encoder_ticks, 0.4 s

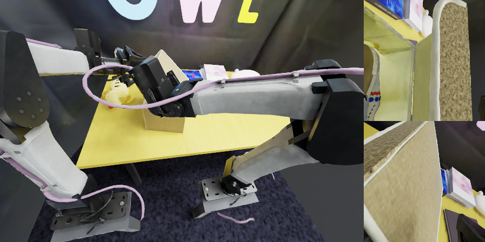R joints 55 79 55 -7 61 -8, 324 -26 285, 95 -17 -25, 1 -82 57, 55. L joints -3 101 74 -3 58 -54, 452 68 272, 42 -87 -27, -4 -31 95, 90. Camera -98 7 549, 64 -17 -75, -17 -98 8
2669,2951,2674,1974,2744,1955,55,2017,3197,2892,2014,2709,1433,90

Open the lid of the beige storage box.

2593,2831,2720,1760,2613,2240,55,1998,3190,3018,1667,2542,1705,90
